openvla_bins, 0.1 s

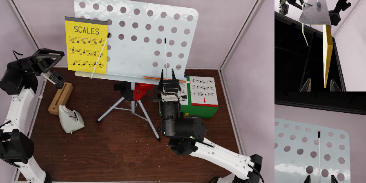R 95 -58 660, -4 -99 10, 99 -5 -11, 27. L -273 -125 739, 96 -24 -17, 1 -56 83, 27. Camera 1113, 1 -53 -85

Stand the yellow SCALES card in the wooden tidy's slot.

128 128 128 128 128 128 76 128 128 128 127 128 128 76
